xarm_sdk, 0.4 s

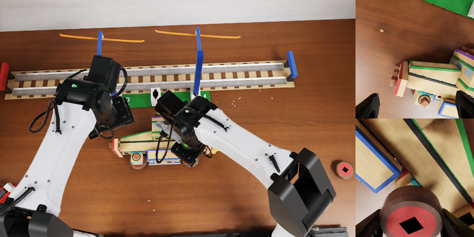R 250 -25 99, -2 -2 -100, 77 -64 0, 51. L 315 182 175, 17 0 -99, 34 -94 5, 70. Camera 29 22 899, 37 -1 -93, -4 -100 0
right.set_servo_cartesian([250.0, -24.5, 99.4, -179.8, 1.7, 50.2])
right.set_gripper_position(462)
left.set_servo_cartesian([315.1, 181.9, 174.8, 176.8, -9.2, 20.2])
left.set_gripper_position(638)

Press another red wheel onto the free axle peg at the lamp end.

right.set_servo_cartesian([249.1, -24.4, 95.8, -179.7, 2.2, 49.9])
right.set_gripper_position(86)
left.set_servo_cartesian([315.1, 181.7, 174.8, 176.8, -9.1, 20.1])
left.set_gripper_position(634)
